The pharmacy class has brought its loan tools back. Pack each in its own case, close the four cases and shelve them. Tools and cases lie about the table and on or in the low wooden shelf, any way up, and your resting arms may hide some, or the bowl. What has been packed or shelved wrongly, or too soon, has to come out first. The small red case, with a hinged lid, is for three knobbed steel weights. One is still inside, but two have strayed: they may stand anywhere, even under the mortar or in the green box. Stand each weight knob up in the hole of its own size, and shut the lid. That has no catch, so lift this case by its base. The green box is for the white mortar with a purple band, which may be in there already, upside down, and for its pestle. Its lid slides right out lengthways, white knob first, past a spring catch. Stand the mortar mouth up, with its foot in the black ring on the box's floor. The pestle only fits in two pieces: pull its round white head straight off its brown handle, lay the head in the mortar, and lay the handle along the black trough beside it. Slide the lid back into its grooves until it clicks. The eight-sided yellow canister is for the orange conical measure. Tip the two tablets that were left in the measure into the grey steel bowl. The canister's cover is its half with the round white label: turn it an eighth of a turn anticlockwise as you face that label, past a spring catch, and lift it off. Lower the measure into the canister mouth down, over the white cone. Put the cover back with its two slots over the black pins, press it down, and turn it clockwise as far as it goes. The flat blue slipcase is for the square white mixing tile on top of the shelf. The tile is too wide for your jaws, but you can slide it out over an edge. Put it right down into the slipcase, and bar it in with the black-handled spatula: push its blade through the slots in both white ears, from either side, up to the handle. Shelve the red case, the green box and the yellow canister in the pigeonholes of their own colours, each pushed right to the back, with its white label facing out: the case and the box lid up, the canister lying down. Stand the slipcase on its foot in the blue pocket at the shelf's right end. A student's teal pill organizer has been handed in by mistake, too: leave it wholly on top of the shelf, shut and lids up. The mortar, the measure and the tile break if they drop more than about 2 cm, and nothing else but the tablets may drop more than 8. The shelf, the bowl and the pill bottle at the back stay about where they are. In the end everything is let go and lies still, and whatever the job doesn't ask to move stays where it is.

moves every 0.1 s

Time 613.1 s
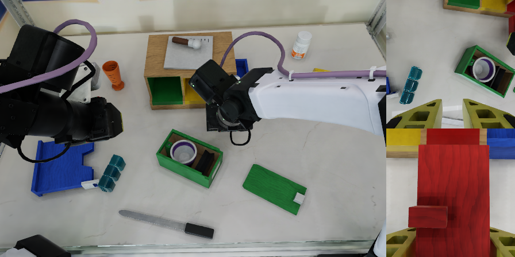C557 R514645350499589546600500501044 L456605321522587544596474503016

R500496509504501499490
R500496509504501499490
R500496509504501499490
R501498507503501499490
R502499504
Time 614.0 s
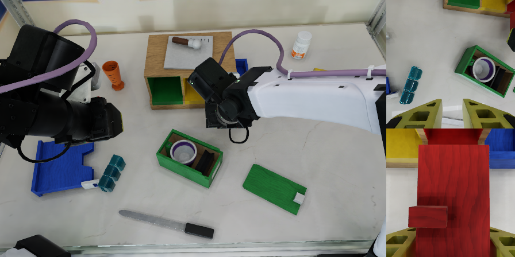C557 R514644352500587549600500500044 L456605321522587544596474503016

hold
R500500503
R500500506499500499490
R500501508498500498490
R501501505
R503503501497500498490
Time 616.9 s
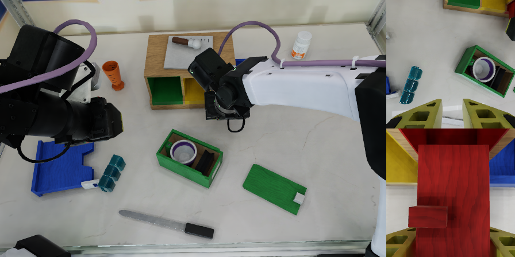C557 R514645359502588548600498500044 L456605320522587544596474504016

R499499510
R499499511
R499499511
R499499510
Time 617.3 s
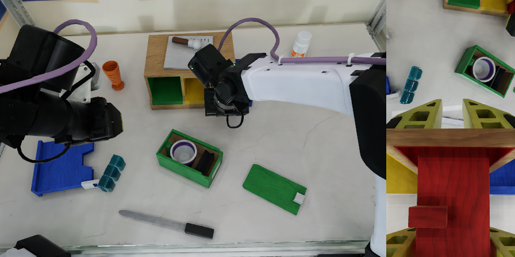C557 R514645362502588548600498500044 L456605320522587544596474504016

R500499510
R500499510
R500499510
R499499511
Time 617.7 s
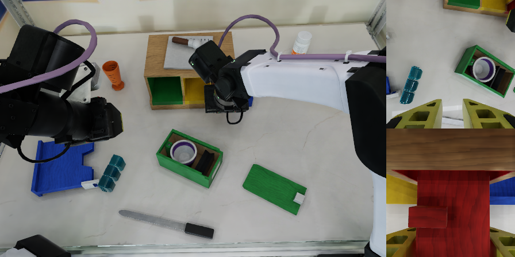C557 R514645364502588548600498500044 L456605320522587544596474504016

R499499511
R499499511
R500499511
R500499511
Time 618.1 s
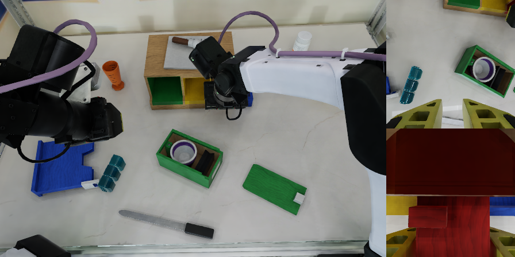C557 R514645367502588548600498500044 L456605320522587544596474504016

R500499510
R499499510
R499499510
R499499511
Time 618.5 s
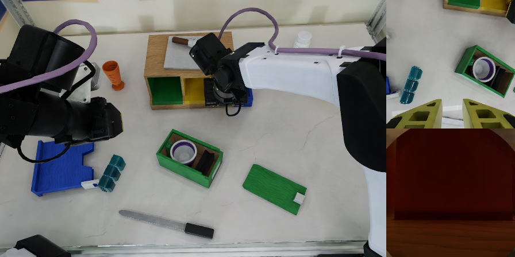C557 R514645369502588548600498500044 L456605320522587544596474504016

R499500508
R500500505
R500500503
R500499504
R500500504
R500500504
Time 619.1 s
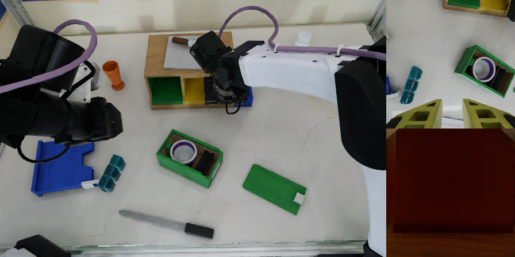C557 R514645370502588547600498500044 L456605320522587544596474504016

R499499503
R499499503
R499499503
R499499503
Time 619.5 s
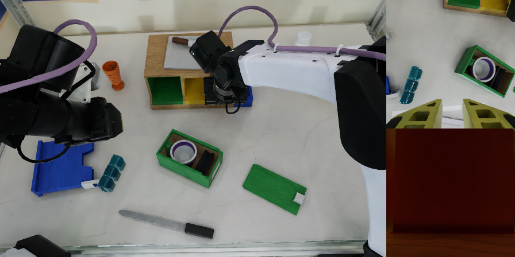C557 R514645370502588547600498500044 L456605320522587544596474504016

R499499503
R499499503
R499499503
R499499503
R499499503501501501514
R499499503501501501508
R499499503501501501507
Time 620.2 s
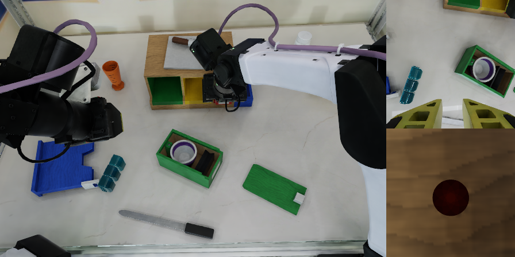C557 R514644372501588548600499500053 L456605320522587544596474504016

R501503498
R501505495
R501505496
R501505496
R499503488501501499500
R497502481502501500500
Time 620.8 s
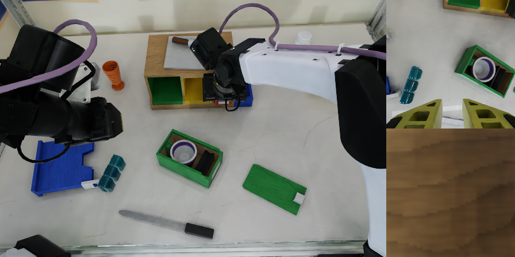C557 R514644372501587549600500500052 L456605320522587544596474504016

R498500480503502500500
R500500500500500500500
hold
hold
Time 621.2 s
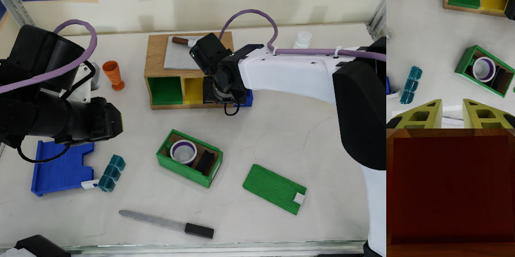C557 R514646372502586551600499497052 L456605320522587544596474504016

R498500498
R499500497
R499501497
R500501497
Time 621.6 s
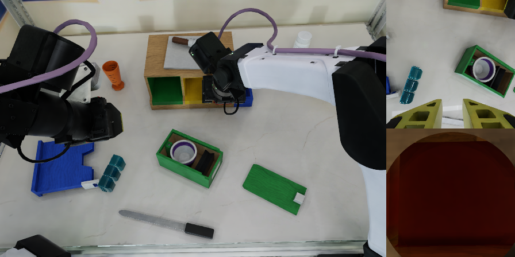C557 R513645372501586551600500498052 L456605320522587544596474504016

R501501497
R501502497
R501502497
R501501498
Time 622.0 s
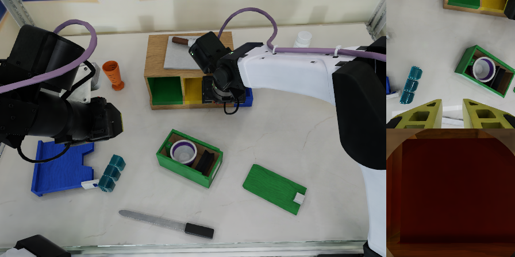C557 R513645371501587550600500499052 L456605320522587544596474504016

R501501498
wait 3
R501498497
R501497494501501500500
R501494488501501500508
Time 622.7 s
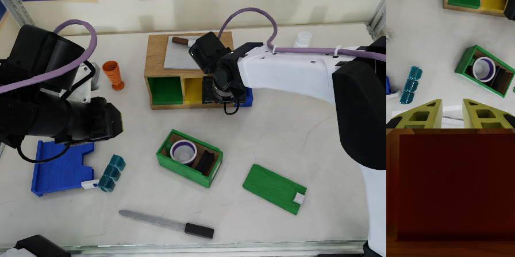C557 R513646371501587549600499499053 L456605320522587544596474504016

R501492483501501500508
R503488478501501500506
R501486473
R500483473
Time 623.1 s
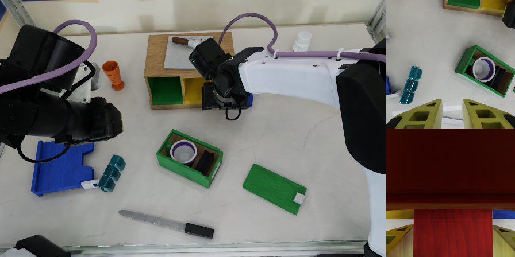C557 R514647366502588547600497500060 L456605320522587544596474504016

R500478477503502502500
R501477481504503502500
R503480487504503502500
R503482488503503501500
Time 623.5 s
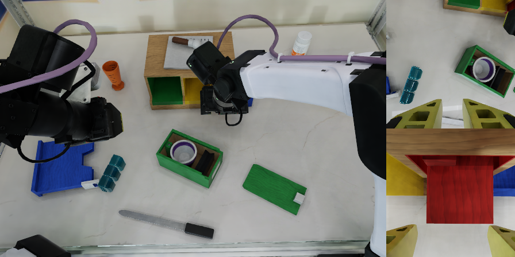C557 R513644362501588547600499500060 L456605320522587544596474504016

R504484488503503501500
R504484487503502501500
R503482486504502501500
R503481486504502501500
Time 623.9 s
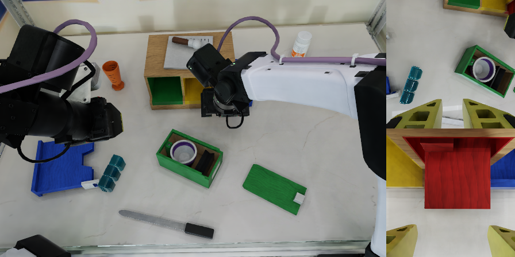C557 R513644360501589546600499500060 L456605320522587544596474504016

R503482487504502501500
R503484490504502500500
R504485493504502500500
R504486495504502500500
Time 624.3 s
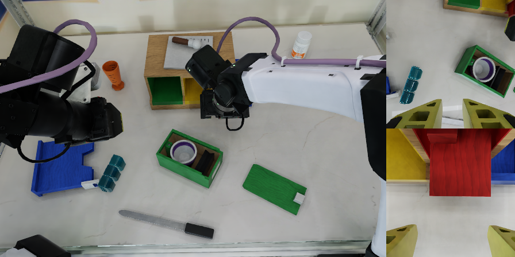C557 R513643358501588547600499500060 L456605320522587544596474504016

R504486495504503501500
R504486495504502501500
R503487496503502501500
R501491498
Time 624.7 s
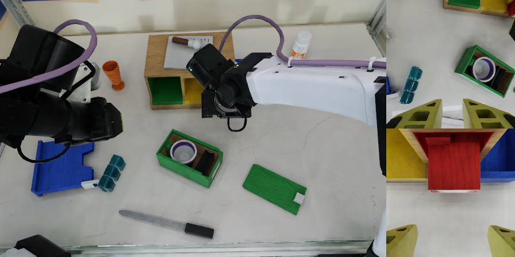C557 R514639357501587549600499499060 L456605320522587544596474504016

R501497500
R501502499
R501502499
R500502499
R500502499
R500502500
hold
R500502500
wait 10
R499486506499493501500
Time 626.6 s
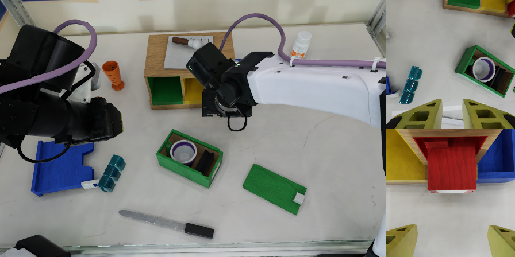C557 R514639357502587550600499498060 L456605320522587544596474504016

R498471511498486503500
R496459511497480504500
R494449511497477506500
R493445514499475507500
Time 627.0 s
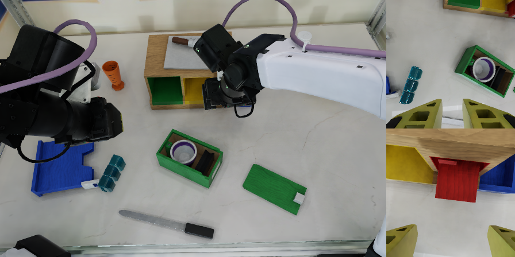C557 R514632359493589545599501514060 L456605320522587544596474504016

R491445516500473508500
R491450523502472509500
R491454527503472510500
R490463529504471510500
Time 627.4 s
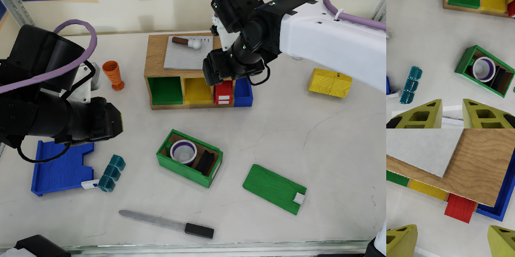C557 R513617367476587544593508536060 L456605320522587544596474504016

R488473531505471509500
R487486530506471508500
R486492530506471508500
R486491529509472508500
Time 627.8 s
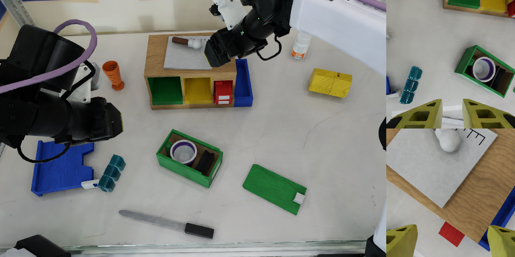C557 R512613377461583540582511557060 L456605320522587544596474504016

R486487530512472510500
R486486527514473510500
R485484529517473511500
R485484528519475512500
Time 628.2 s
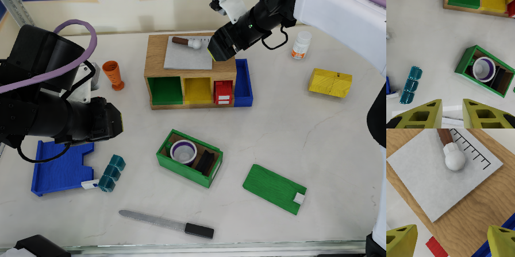C557 R511613382448578536567510574060 L456605320522587544596474504016

R486484526521475512500
R485486523520478512500
R484492521518481511500
R483500517513487509500
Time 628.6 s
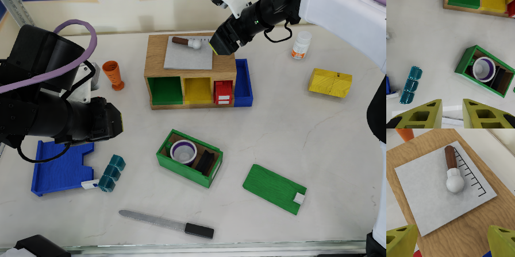C557 R510610387438569537554503584060 L456605320522587544596474504016

R484505514508491507500
R486505513505494506500
R488502512504495506500
R487500512505496506500
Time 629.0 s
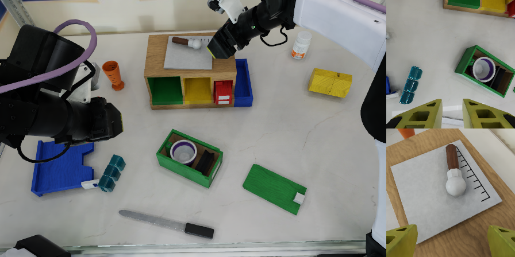C557 R508614388436568535550503586060 L456605320522587544596474504016

R486497512505496506500
R485496512506496506500
R487496512505496506500
R487494511505496506500
